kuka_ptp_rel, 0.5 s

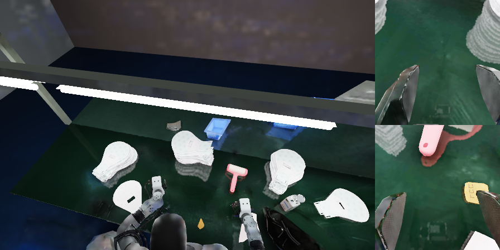R joints 17 -60 -10 -5 61 17 8, 242 -349 46, 78 -2 -62, -3 -100 0, 68. L joints -58 45 -51 -1 -84 18 56, 401 109 83, 84 4 -54, 5 -100 0, 59. Camera -42 -60 1107, 65 -3 -76, -8 -100 -3

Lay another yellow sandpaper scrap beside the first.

R: PTP_REL {A1 -12.44, A2 5.06, A3 7.97, A4 18.56, A5 -6.59, A6 -4.88, A7 6.28}
R: GRIP(69.1)
L: GRIP(60.3)
